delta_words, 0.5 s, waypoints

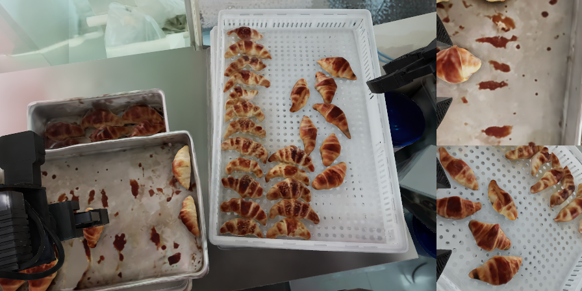R 333 562 365, -42 89 19, 71 19 68, 63. L -249 607 80, -3 99 16, 97 -1 23, 53. Camera 921, 0 93 36, 100 0 0

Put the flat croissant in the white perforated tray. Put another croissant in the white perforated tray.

R right 0 open 1 L left 9 down 10 near 2 ccw 1 tipleft 1 open 1
